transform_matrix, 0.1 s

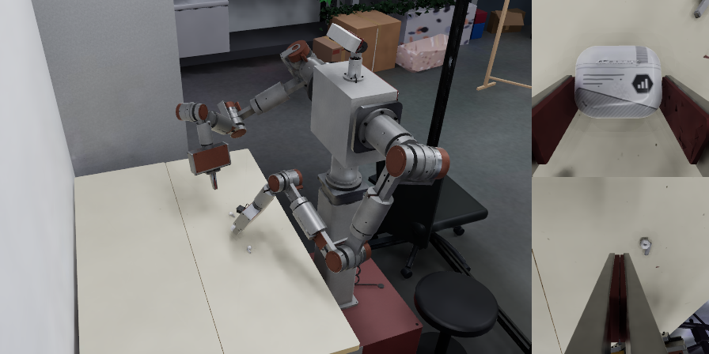R 455 -190 131, -5 25 -97, -98 -17 0, 0. L 405 -22 41, 32 -39 -86, -79 -61 -1, 53. Camera 827 1413 1290, -28 -78 -56, -94 34 0
right matrix: 0.167 -0.985 -0.048 0.455 -0.953 -0.173 0.249 -0.190 -0.254 0.004 -0.967 0.131; gripper: 0.000
left matrix: 0.524 -0.790 0.317 0.405 -0.686 -0.613 -0.392 -0.022 0.504 -0.012 -0.863 0.041; gripper: 0.053

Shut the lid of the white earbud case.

right matrix: 0.167 -0.985 -0.047 0.455 -0.953 -0.173 0.249 -0.190 -0.254 0.004 -0.967 0.131
left matrix: 0.634 -0.677 0.373 0.402 -0.586 -0.736 -0.340 -0.024 0.505 -0.003 -0.863 0.038; gripper: 0.013
